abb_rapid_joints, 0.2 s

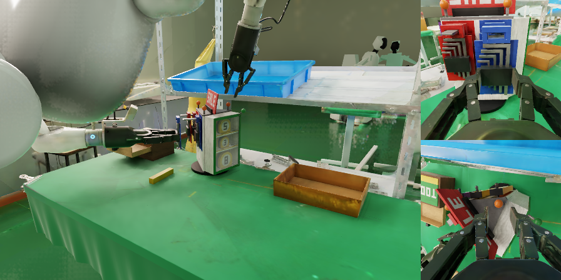R joints 150 -73 -121 52 -42 -73 112, 499 -67 295, 17 33 -93, 9 -94 -31, 33. L joints -18 45 41 -67 -8 60 74, 344 72 151, 68 -73 -3, -73 -68 -1, 46. Camera -435 -534 422, 82 49 -28, 51 -86 0
T_ROB_R: MoveAbsJ [150.3,-73.3,-121.3,52.0,-42.0,-73.4,112.2], vmax, fine, tool0;
T_ROB_R: g_MoveTo 32.7;
T_ROB_L: MoveAbsJ [-17.8,45.0,40.7,-67.4,-8.1,59.7,74.5], vmax, fine, tool0;
T_ROB_L: g_MoveTo 45.8;

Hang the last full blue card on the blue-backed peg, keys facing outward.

T_ROB_R: g_MoveTo 31.8;
T_ROB_L: MoveAbsJ [-18.6,45.8,41.1,-68.2,-7.8,57.9,74.5], vmax, fine, tool0;
T_ROB_L: g_MoveTo 33.0;
